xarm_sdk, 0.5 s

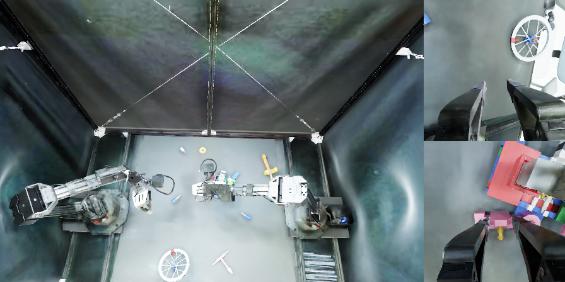R 112 -5 45, 27 3 -96, 10 -100 0, 25. L -4 241 151, -48 -37 -79, -79 -21 58, 26. Camera -202 5 1269, 43 -2 -90, 2 -100 3
right.set_servo_cartesian([112.5, -5.3, 44.9, -179.9, -15.8, 5.6])
right.set_gripper_position(358)
left.set_servo_cartesian([-4.4, 241.2, 150.8, 143.8, -11.3, -67.2])
left.set_gripper_position(368)

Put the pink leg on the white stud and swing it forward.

right.set_servo_cartesian([94.7, -6.9, 45.8, -179.8, -15.5, 27.5])
right.set_gripper_position(0)
left.set_servo_cartesian([-4.4, 241.2, 150.6, 143.8, -11.3, -67.1])
